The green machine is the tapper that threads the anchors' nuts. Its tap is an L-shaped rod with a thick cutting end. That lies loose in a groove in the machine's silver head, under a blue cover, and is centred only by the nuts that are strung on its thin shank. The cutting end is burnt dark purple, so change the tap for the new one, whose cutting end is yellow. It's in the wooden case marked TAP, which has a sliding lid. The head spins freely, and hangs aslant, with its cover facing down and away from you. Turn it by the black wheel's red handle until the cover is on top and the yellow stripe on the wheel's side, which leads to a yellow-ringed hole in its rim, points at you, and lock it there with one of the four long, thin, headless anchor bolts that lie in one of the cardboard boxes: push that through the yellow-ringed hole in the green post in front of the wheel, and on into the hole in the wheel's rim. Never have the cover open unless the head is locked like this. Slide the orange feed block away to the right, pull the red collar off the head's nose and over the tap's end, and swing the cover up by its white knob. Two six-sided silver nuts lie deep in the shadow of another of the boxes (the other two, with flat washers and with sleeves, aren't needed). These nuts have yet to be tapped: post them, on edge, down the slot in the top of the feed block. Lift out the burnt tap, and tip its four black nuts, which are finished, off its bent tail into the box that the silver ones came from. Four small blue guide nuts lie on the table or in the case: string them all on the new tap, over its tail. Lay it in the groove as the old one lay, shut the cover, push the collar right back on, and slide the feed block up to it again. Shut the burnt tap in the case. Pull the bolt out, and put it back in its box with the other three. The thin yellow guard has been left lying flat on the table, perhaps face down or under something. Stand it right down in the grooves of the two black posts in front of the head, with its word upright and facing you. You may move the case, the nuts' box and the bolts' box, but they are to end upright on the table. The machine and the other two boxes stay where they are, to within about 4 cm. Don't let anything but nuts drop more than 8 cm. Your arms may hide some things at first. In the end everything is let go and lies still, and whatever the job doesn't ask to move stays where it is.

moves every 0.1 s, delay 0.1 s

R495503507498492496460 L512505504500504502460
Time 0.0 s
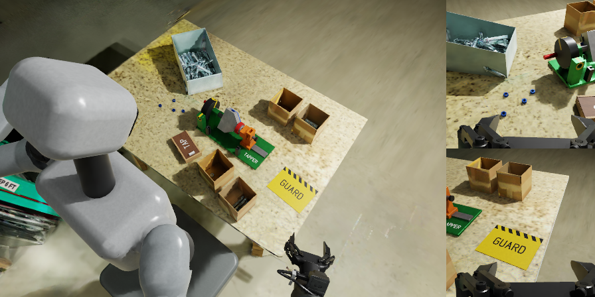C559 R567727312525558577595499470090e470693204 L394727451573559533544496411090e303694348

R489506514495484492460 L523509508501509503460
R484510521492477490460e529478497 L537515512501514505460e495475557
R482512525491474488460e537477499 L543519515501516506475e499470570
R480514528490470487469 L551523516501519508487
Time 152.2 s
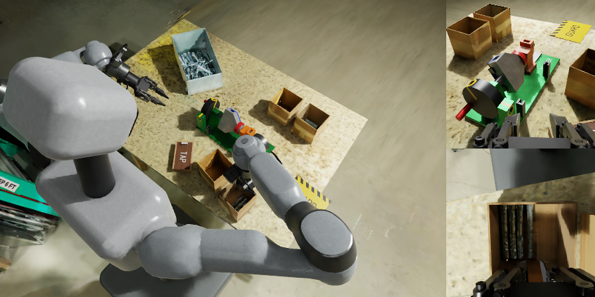C559 R520759362500600506430496571018e553650279 L446731446578560481477499403039e317687407

R558481525521499506500
R570493519523502509500
R570498514523503511500
R571502507523506513500
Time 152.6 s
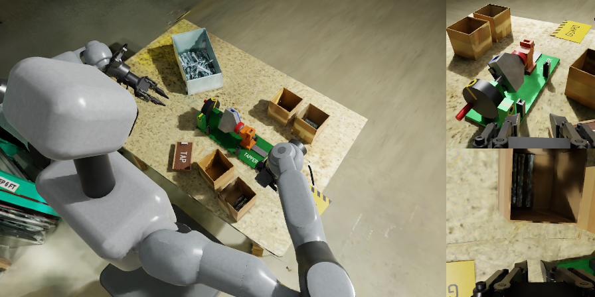C559 R540751372491594532428471563018e551659259 L446731446578560481477499403039e317687407

R573506501522508513500
R579509491522509513500e493476496
R586511485523511514500e500494502
R587520474524514516500
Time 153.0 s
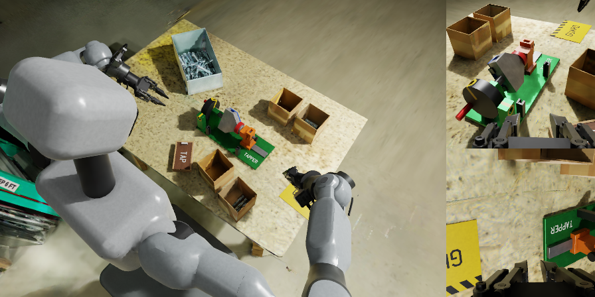C559 R563753375478578559440441555018e548661251 L446731446578560481477499403039e317687407

R584529465524517517500
R573541453522521517500
R561548447519522516500e515526526
R542553443518523515500e513533526
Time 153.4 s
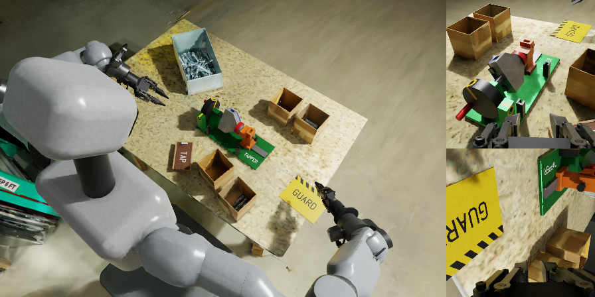C559 R592758365482545587468413538018e550668255 L446731446578560481477499403039e317687407

R528557443517523514500
R507559442518523513500
R493560444519523510500
R478553463516518508500
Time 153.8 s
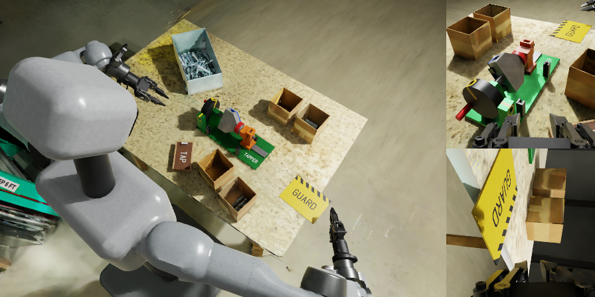C559 R604773346509513599492401514018e554684264 L446731446578560481477499403039e317687407

R469545481512513506500e487553498
R475526505506505504500e489529490
R488509515502502502500
R497498519
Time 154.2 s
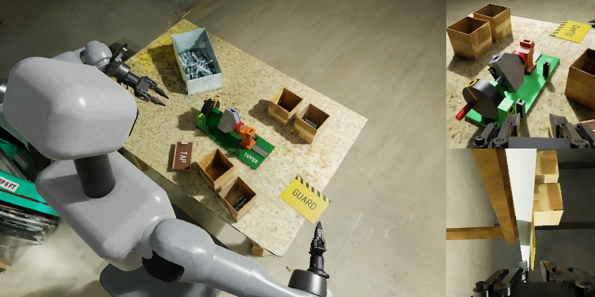C559 R595787342523501597500400501018e551701265 L446731446578560481477499403039e317687407

R497497519
R497496518e498501495
R496497518e497502493
R500496509
